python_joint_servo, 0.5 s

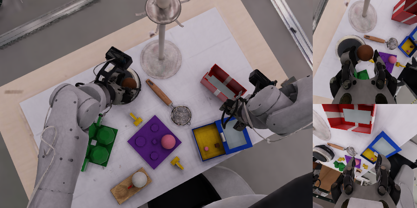R joints 3 -26 -49 -125 104 19 -41, 244 -238 126, 20 10 -98, -88 -42 -22, 61. L joints 46 -77 -40 -65 48 -27 -50, 461 -5 130, 15 -56 -82, -86 -48 17, 48. Camera 230 20 1024, 16 -8 -98, -46 -89 0
right.servo_j([0.052, -0.447, -0.851, -2.178, 1.819, 0.325, -0.716])
right.gripper.move(0.061)
left.servo_j([0.802, -1.342, -0.701, -1.126, 0.845, -0.471, -0.876])
left.gripper.move(0.048)

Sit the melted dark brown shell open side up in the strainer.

right.servo_j([0.028, -0.312, -0.811, -2.097, 1.535, 0.219, -0.212])
right.gripper.move(0.062)
left.servo_j([1.015, -1.243, -0.785, -1.230, 0.769, -0.626, -0.546])
left.gripper.move(0.043)
